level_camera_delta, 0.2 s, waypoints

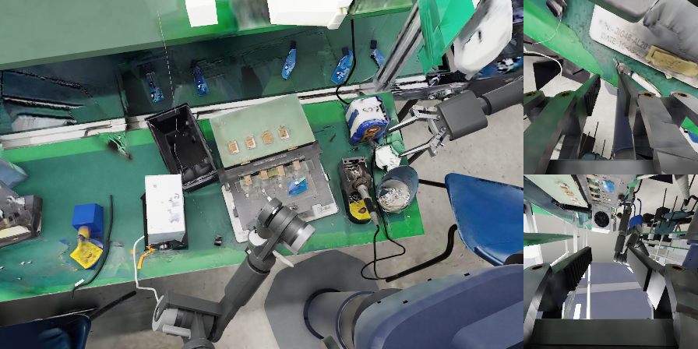R 303 930 326, -92 10 -37, 38 11 -92, 52. L 1 1176 113, -5 99 -13, 77 11 63, 27. Camera 1226, 0 97 26, 100 0 0

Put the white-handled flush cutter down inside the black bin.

R500500500500500500502 L515507496502486502501
